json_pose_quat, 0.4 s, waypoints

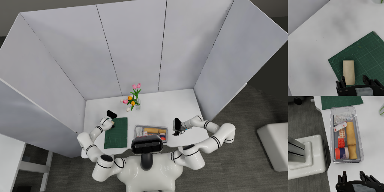R 260 -257 170, 8 33 -94, 97 -23 1, 41. L 417 316 84, 30 9 -95, -52 -82 -25, 53. Camera -110 15 1469, 50 -3 -86, -11 -99 -2
{"right": {"position": [0.260, -0.257, 0.170], "rotation": [0.104, -0.771, -0.613, -0.137], "gripper": 0.041}, "left": {"position": [0.417, 0.316, 0.084], "rotation": [0.090, -0.945, 0.287, -0.131], "gripper": 0.053}}

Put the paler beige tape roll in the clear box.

{"right": {"position": [0.260, -0.256, 0.170], "rotation": [0.104, -0.772, -0.613, -0.136], "gripper": 0.040}, "left": {"position": [0.423, 0.317, 0.075], "rotation": [0.091, -0.948, 0.274, -0.136], "gripper": 0.054}}
